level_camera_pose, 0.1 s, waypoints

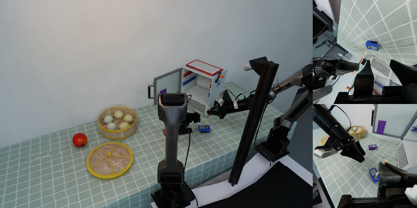R 281 702 924, -81 49 32, 36 0 93, 6. L 192 741 892, 61 64 47, -79 49 35, 60. Camera 841, 0 58 82, 100 0 0
R570676481419549532536500593006 L548685473561564547421549535060

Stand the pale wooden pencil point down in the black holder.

R571677481420551532538500593000 L548685473561564546421550535060
